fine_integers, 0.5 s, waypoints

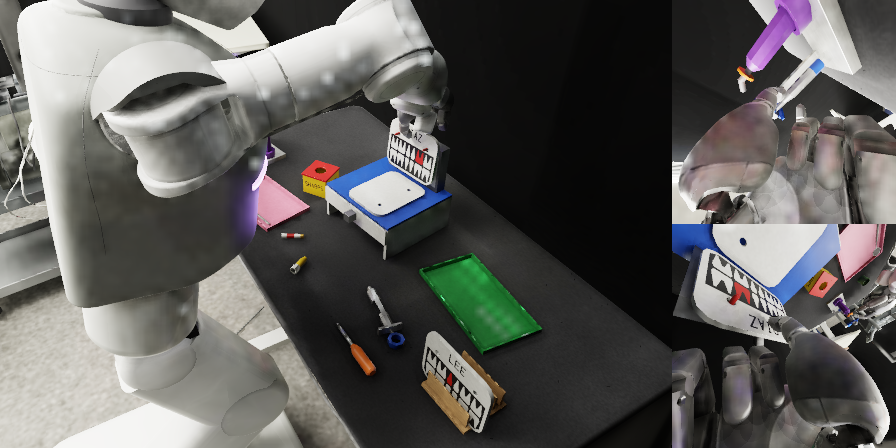R 572 36 215, -2 19 -98, -99 -10 0, 19, tips -48 -80 195, -45 -105 194, -30 -74 98, -9 -79 96, 11 -86 85. L 336 488 95, 90 13 -42, -15 99 -2, 30, tips -51 75 197, -49 113 197, -25 80 101, -5 81 94, 14 86 83. Camera -126 -782 819, 40 66 -63, 86 -52 0
57165,3637,21529,-22305,20076,2127,1919,-4787,-7951,19486,-4508,-10467,19393,-2997,-7402,9808,-898,-7945,9571,1097,-8623,8458,33647,48766,9511,-1660,19936,773,2983,-5104,7454,19658,-4934,11350,19711,-2514,7979,10099,-460,8138,9366,1360,8612,8315

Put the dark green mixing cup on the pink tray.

57181,3514,21425,-22311,20188,2122,0,-4409,-8659,19064,-4280,-9808,19050,-2997,-7402,9808,-900,-7949,9568,1097,-8623,8458,31386,48626,10350,-1684,19984,784,3168,-5103,7456,19657,-4933,11347,19711,-2514,7980,10099,-460,8138,9366,1360,8612,8315
